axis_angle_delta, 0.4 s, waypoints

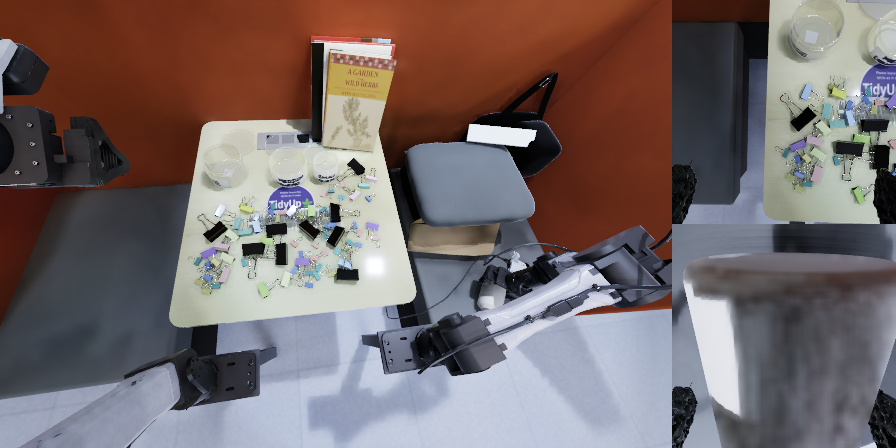R 120 -617 45, -1 4 -100, -60 -80 -3, 94. L 272 272 601, 48 -1 -88, -2 -100 0, 94. Camera 50 0 851, 41 -11 -90, -13 -99 6

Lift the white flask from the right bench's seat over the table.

right position: 0.3 -0.8 -0.8; rotation: -0.94 -0.32 0.12 2.3
